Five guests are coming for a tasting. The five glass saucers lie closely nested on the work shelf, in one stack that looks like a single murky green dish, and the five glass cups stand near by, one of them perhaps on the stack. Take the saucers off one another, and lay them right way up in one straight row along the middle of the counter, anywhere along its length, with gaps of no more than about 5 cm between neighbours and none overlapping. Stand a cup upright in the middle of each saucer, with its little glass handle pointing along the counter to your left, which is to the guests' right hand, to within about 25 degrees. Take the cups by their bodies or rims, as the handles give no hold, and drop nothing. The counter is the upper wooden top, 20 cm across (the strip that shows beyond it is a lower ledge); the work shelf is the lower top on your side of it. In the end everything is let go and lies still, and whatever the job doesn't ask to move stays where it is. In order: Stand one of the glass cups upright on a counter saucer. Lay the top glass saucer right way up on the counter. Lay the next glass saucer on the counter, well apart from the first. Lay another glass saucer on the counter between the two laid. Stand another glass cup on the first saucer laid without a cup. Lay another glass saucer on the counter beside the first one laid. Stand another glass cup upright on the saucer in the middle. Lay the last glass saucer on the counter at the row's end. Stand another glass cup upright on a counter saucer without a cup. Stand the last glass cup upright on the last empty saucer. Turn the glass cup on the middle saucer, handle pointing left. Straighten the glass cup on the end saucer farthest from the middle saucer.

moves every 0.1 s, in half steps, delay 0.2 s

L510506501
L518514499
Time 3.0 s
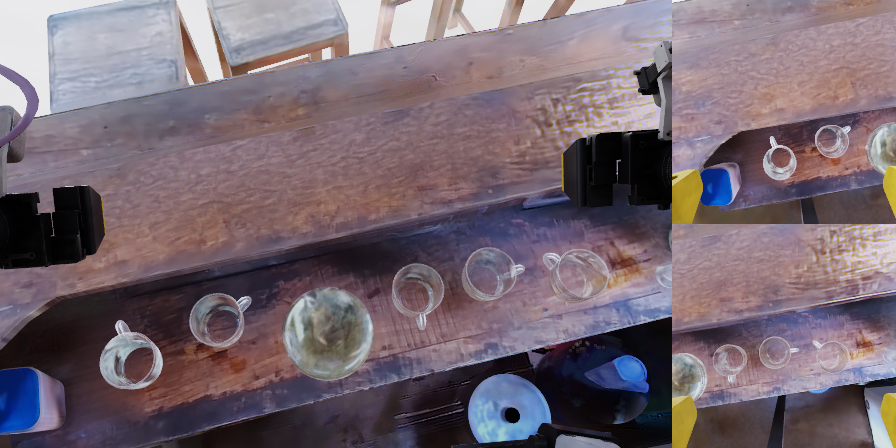C569 R574625316495588547600501509094 L430626302494588546600502509094

L540530499500502502493
L560538497502504502493
L585550497506506504489
L596560502508504505492
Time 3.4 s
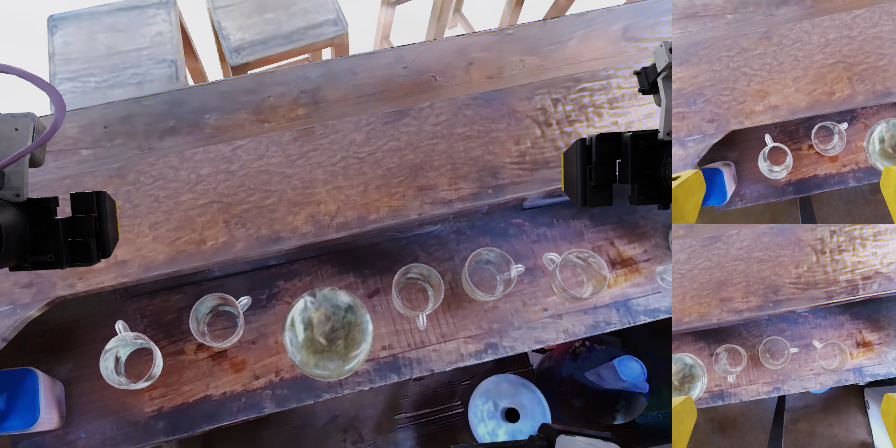C569 R574625316495588547600501509094 L434630302495590544600502507090

L606570505510500505487
L609574511510498505491
L609576515512494505487
L611574519514492505491
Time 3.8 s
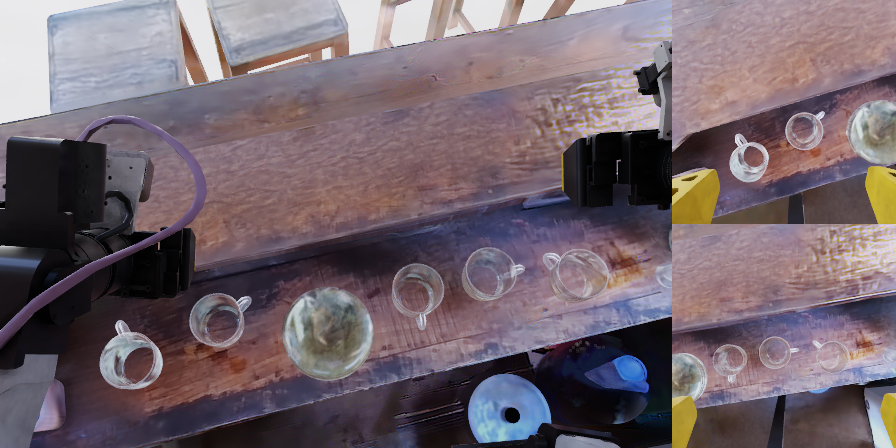C569 R574625316495588547600501509094 L453643300498590543600504495074

L611574521514492503488
L612580523514492503492
L614582523512492503491
L619582522512494501495
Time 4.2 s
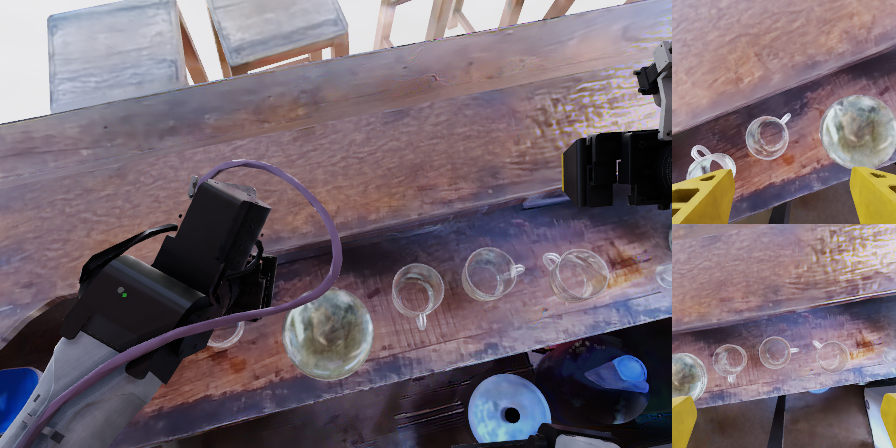C569 R574625316495588547600501509094 L471656299498590544599508489060

L621580522514494501500
L623580520514496501500
L623580518514498501500
L625580518512500501500
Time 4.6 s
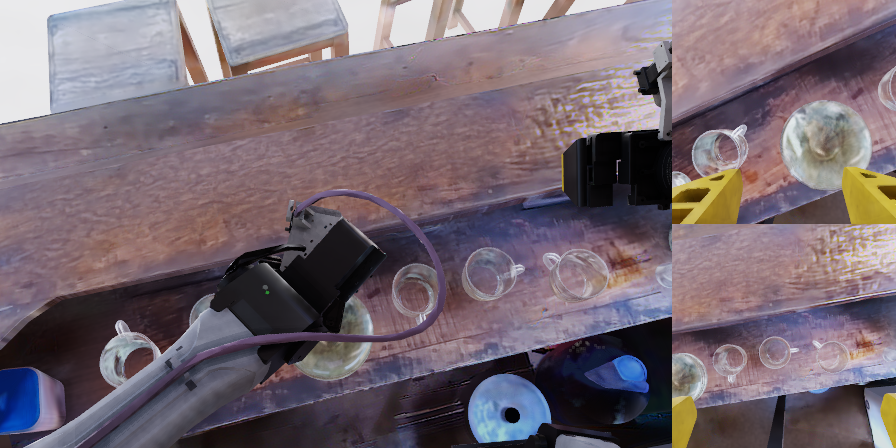C569 R574625316495588547600501509094 L494674300496589545598512485052

L633570521514500497500
L641564522514502495500
L637566519514502497500
L631570517512502499500
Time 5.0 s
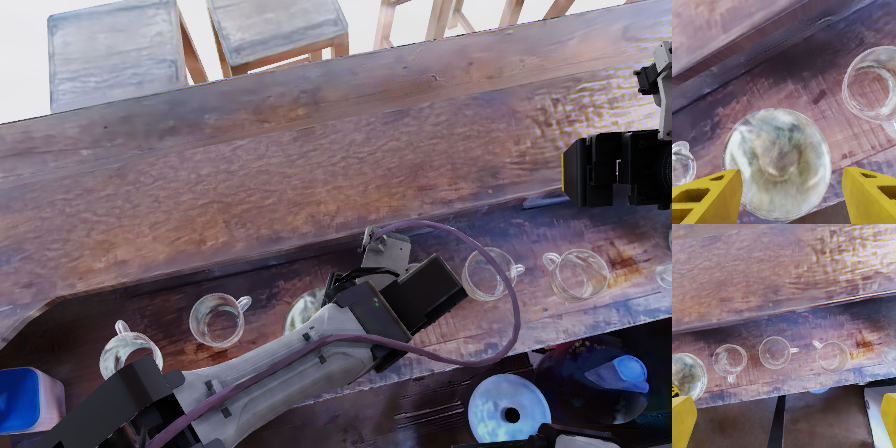C569 R574625316495588547600501509094 L514690300495589545597515480052

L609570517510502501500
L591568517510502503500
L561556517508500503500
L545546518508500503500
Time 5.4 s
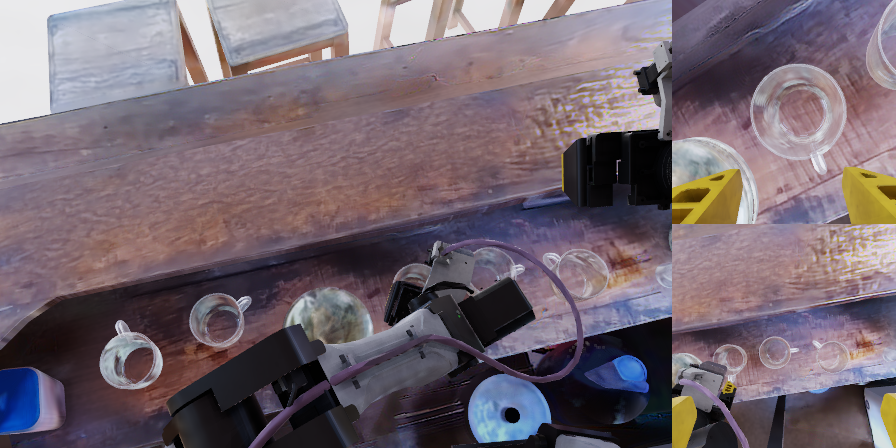C569 R574625316495588547600501509094 L535704301498588548596515476052

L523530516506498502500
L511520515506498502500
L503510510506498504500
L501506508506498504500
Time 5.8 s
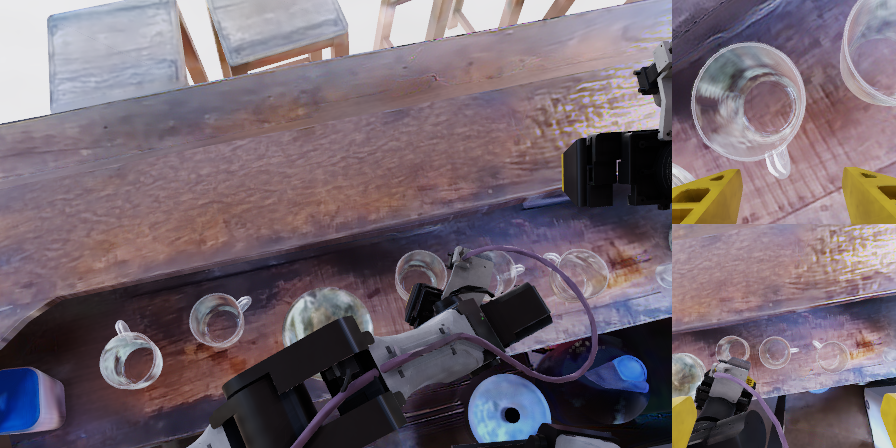C569 R574625316495588547600501509094 L542712303499587549596515475052

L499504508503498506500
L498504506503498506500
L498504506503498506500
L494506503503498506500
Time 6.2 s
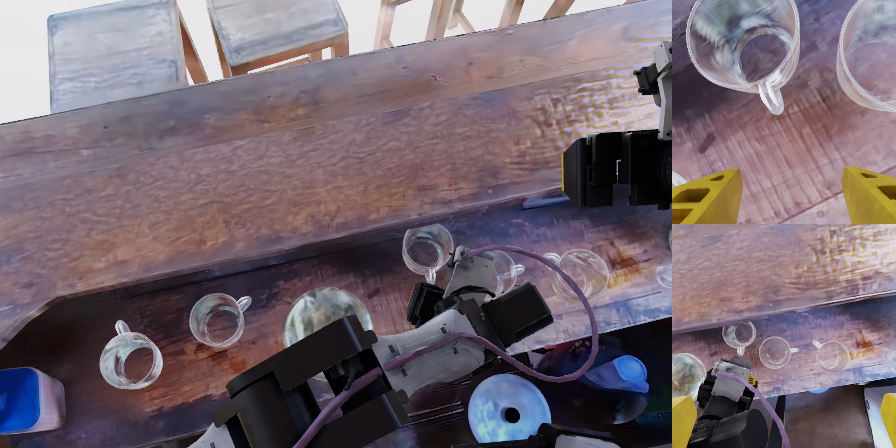C569 R574625316495588547600501509094 L543712304500587550596514476052

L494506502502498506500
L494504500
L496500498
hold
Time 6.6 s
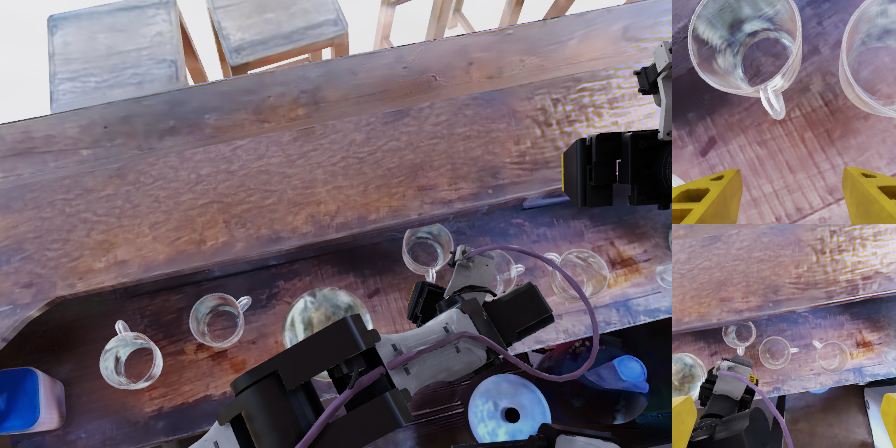C569 R574625316495588547600501509094 L542712304498586551596516476052

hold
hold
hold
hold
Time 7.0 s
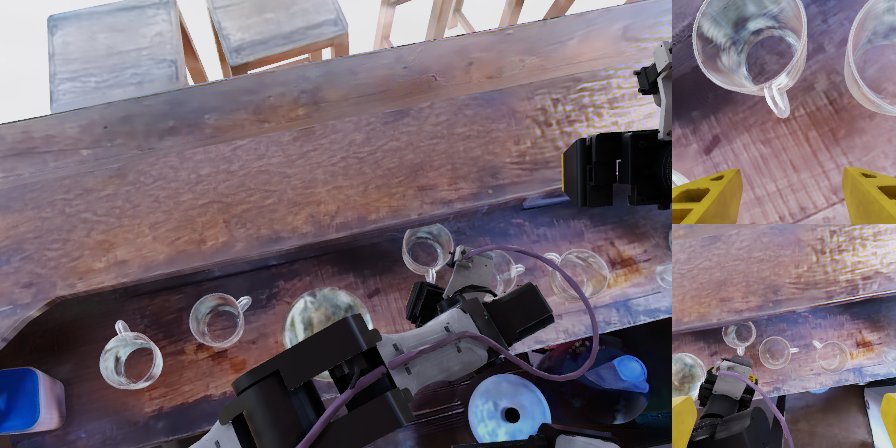C569 R574625316495588547600501509094 L542713304497586551596517477052

hold
L496496502502494496500
L492492505502488494500
L481484512509472489500
L470478518511460485500
L459470531520440480500
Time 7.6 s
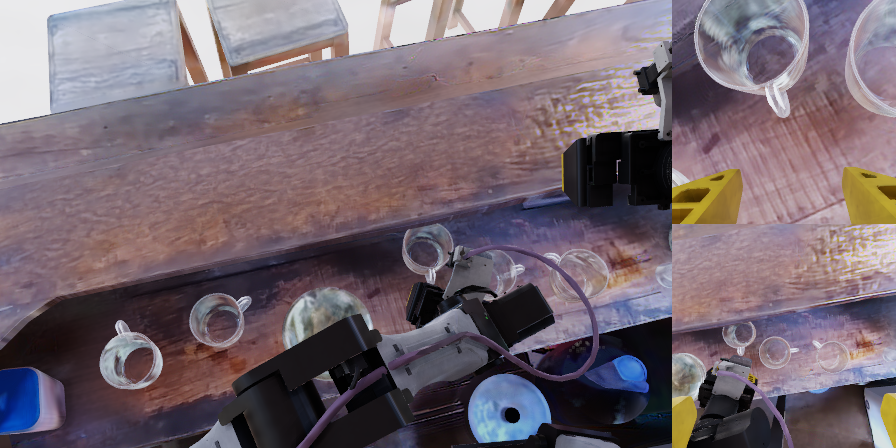C569 R574625316495588547600501509094 L542713304496586551597516480052

L452462542524424474500
L460462549532414473500
L469464558536406471500
L479484558536412477500
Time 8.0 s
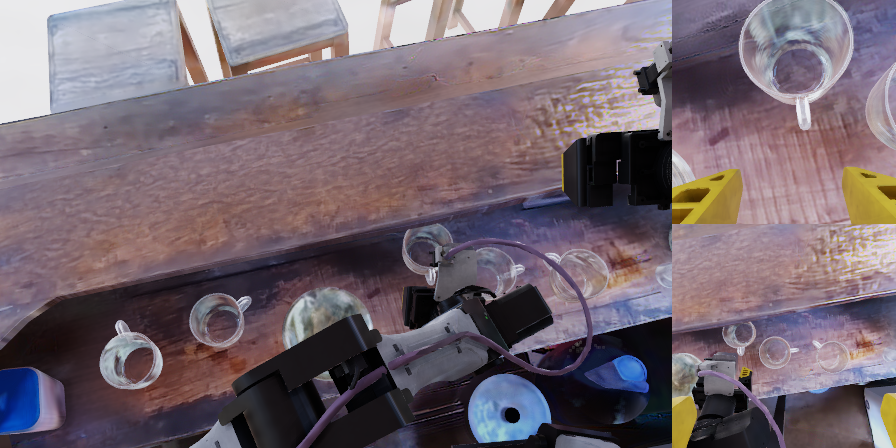C569 R574625316495588547600501509094 L539711306491583556600509502052

L472514548529420484500
L462532529520436496500
L458534519514450501500
L461524513510468503500
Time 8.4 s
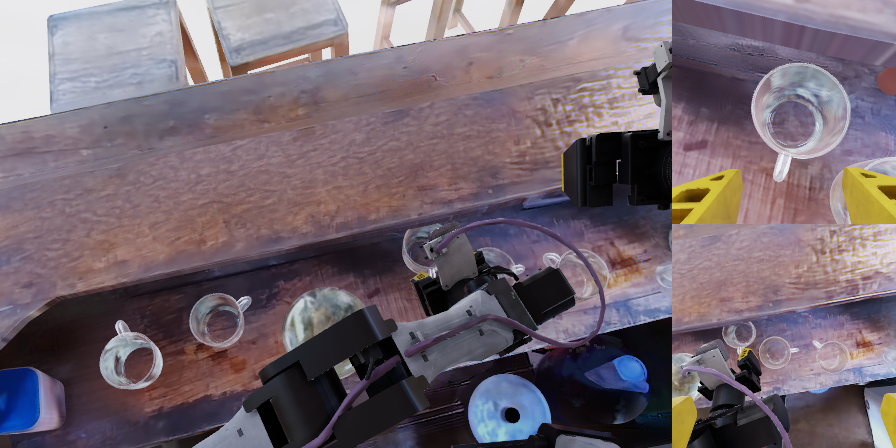C569 R574625316495588547600501509094 L541708315478574563588488545052

L465516513506480504500
L469508512503488506500
L473506512502492506500
L477506508500496506500
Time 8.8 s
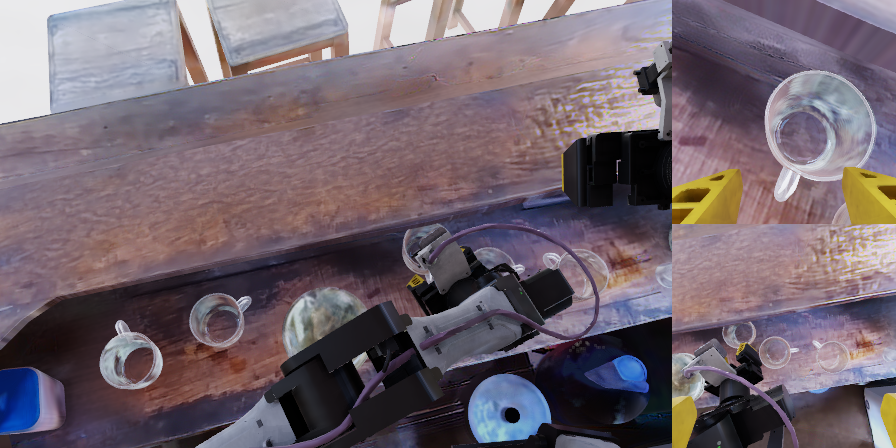C569 R574625316495588547600501509094 L539711317469571563580484557052

L477506508499496508500
L477506506499496508500
L479506506499496508500
L481506507498498506500
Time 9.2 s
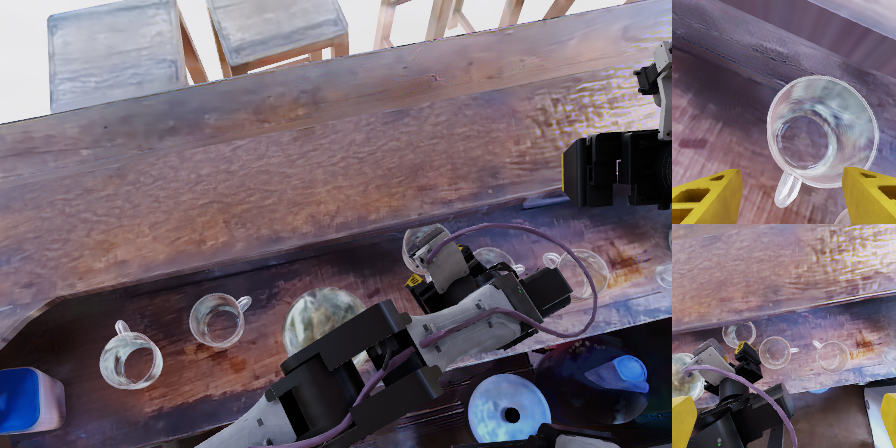C569 R574625316495588547600501509094 L538711317469571563579483558052

L488504503
L494500502
hold
hold
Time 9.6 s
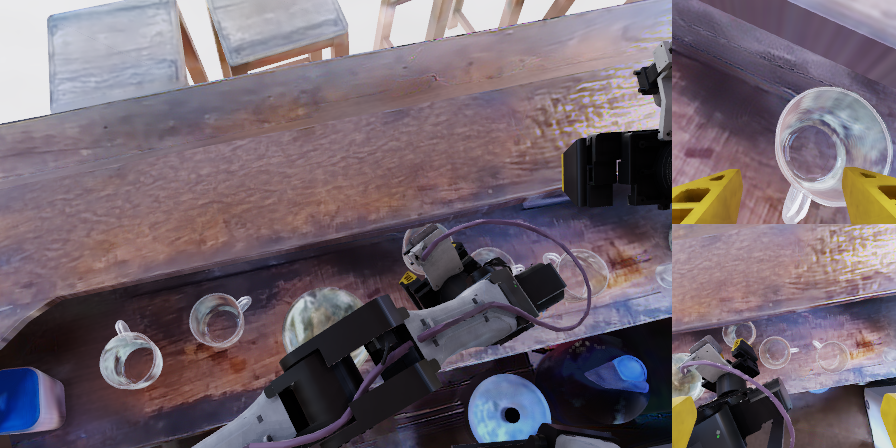C569 R574625316495588547600501509094 L536712318466570562578485560052

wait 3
L498506502500498502500
L496510506500494502500
L489522515500490500492
L484532527500486498492
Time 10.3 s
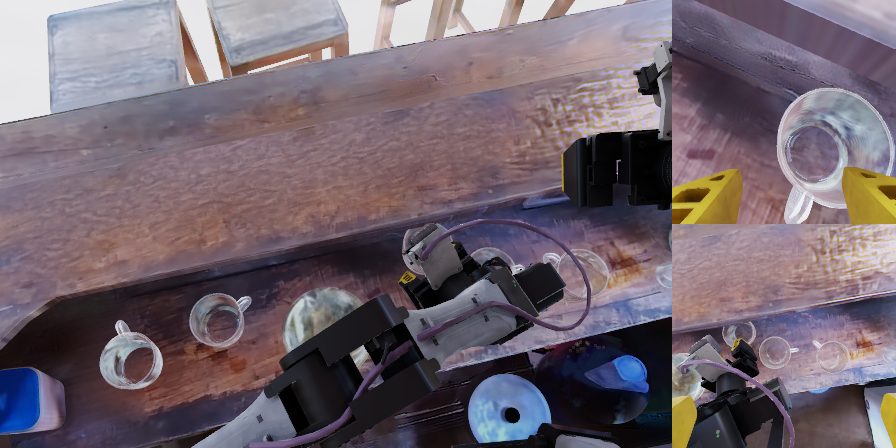C569 R574625316495588547600501509094 L535712318465570562579486560052

L479538538502488498489
L478540542502490496493
L487532537502494494493
L498524530504498494500
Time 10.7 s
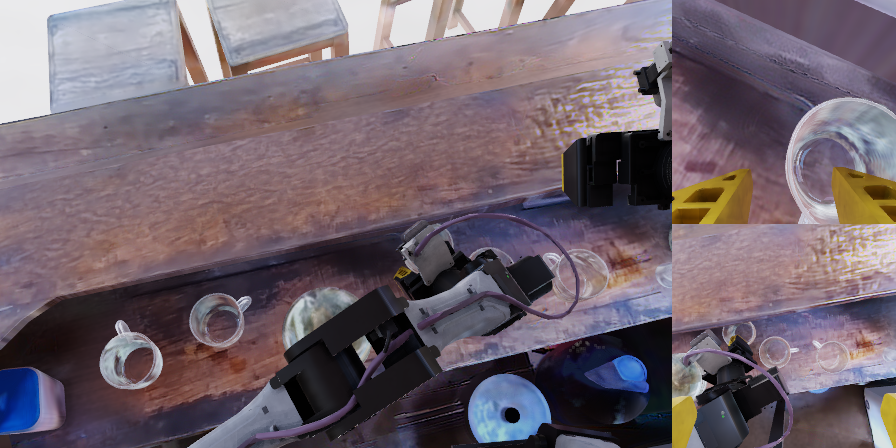C569 R574625316495588547600501509094 L532717321461570559576489564040

L505516518504500494485
L507512511502502496486
L507510507502500496493
L504508504
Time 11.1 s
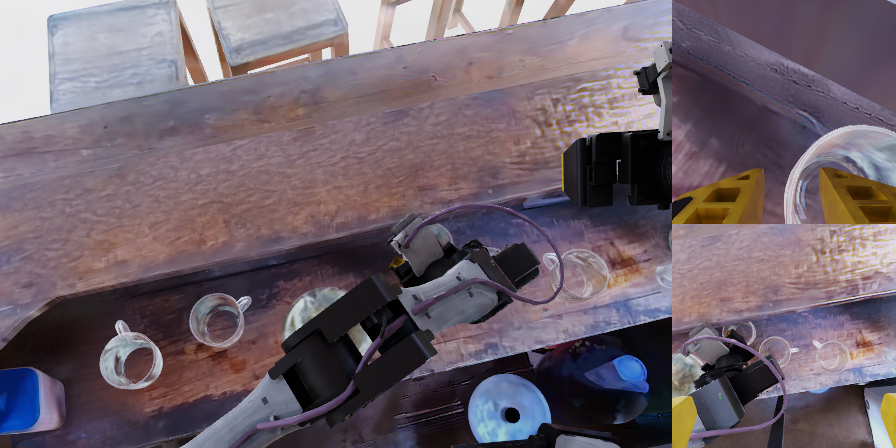C569 R574625316495588547600501509094 L530720325460570559575487565025

L504508504
L504508504
L504506504502500498487
L502504502500500498487
L500504500500500500485
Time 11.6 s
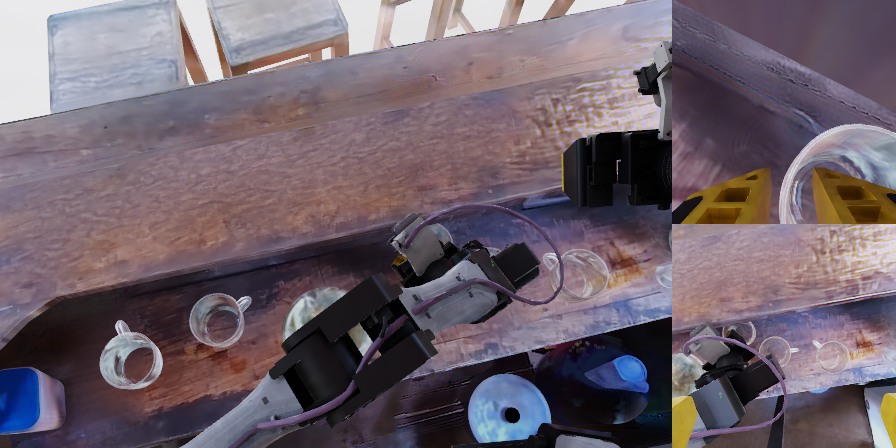C569 R574625316495588547600501509094 L530720326461570560575487565021

L500508498498500500490
L498508496498500500491
L498508496498500500491
L498504494498500500491
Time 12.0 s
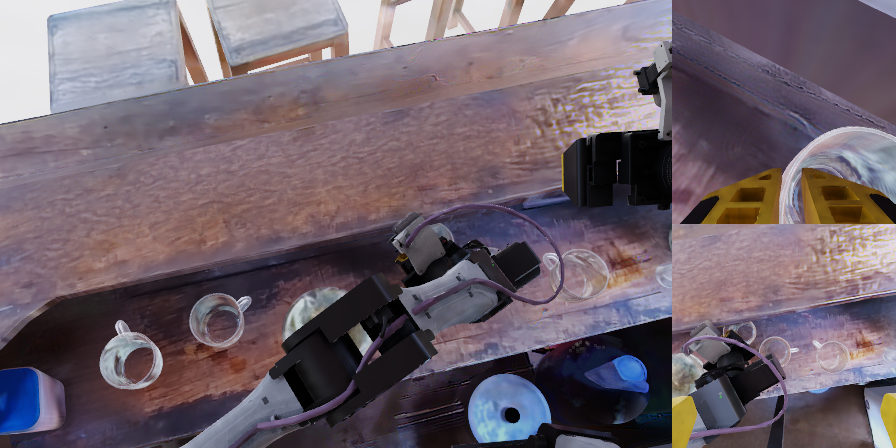C569 R574625316495588547600501509094 L531720326462569561575485565010

L499500492
L496494480
L494488469
L492476451
L487464437
L486442425494502503491
L488422423
R494510498498500504500 L477392434
